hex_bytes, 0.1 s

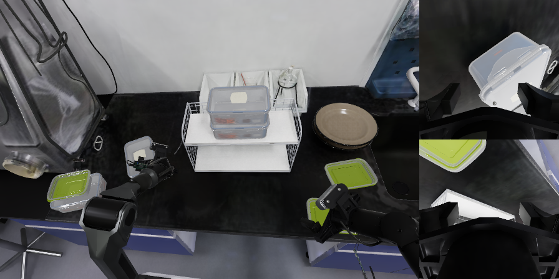R 220 652 218, -42 77 48, -77 -3 -63, 86. L -331 753 464, -45 74 51, -86 -51 -1, 86. Camera 813, -10 79 61, 99 13 0

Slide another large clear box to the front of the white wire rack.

8008008008008008000008577C27A9800800800002
